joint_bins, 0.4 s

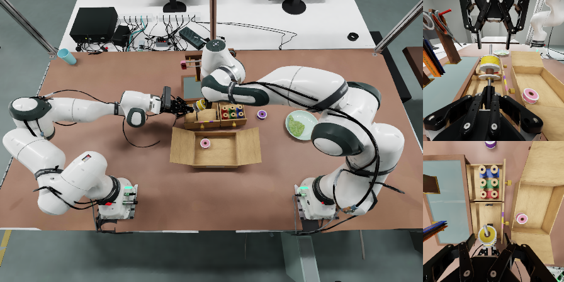R joints 55 27 -5 -90 8 123 132, 430 44 212, 0 12 -99, -100 -8 -1, 76. L joints 54 79 -65 -140 62 178 40, 432 134 128, 7 -90 -43, -100 -7 0, 18. Camera -110 8 1027, 37 1 -93, 0 -100 -1

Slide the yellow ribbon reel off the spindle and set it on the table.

128 132 128 128 128 131 128 220 128 128 128 128 128 128 128 1
